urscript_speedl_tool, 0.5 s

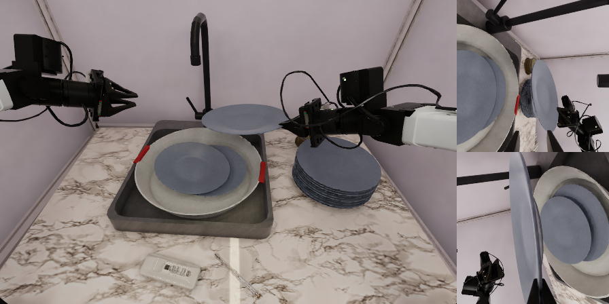R 148 316 491, -72 43 55, 28 90 -34, 3. L -239 269 524, 76 36 53, 39 -92 7, 24. Camera 563, 1 64 77, 100 -2 0

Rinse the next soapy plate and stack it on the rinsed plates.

speedl(in_tool([0.111, 0.092, -0.241, 0.00, 0.33, 0.10]), a=5) # right
rq_move(255) # right
speedl(in_tool([-0.047, -0.206, 0.098, 0.61, -0.09, -0.01]), a=5) # left
rq_move(190) # left
